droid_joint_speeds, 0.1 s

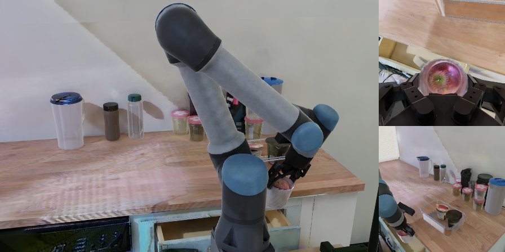R joints -277 -112 151 -110 287 -117, 184 -183 63, 32 28 -90, 32 -93 -18, 83. Camera -929 338 710, 92 -19 -35, -20 -98 0

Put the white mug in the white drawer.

[-0.03, 0.14, 0.16, -0.28, 0.04, -0.06, 0.50]
